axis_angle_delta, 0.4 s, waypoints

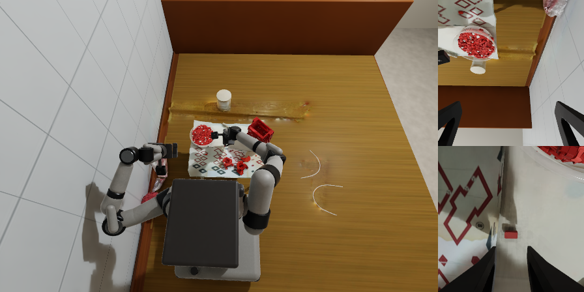R 483 -33 40, -2 17 -98, 100 6 0, 29. L 281 258 352, 55 0 -83, -1 100 -1, 89. Camera -194 -30 1315, 46 3 -89, 3 -100 -2

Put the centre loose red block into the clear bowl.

right position: 0.0 0.4 -0.5; rotation: 0.30 -0.89 0.34 0.6; gripper: 3.0
left gripper: 8.9
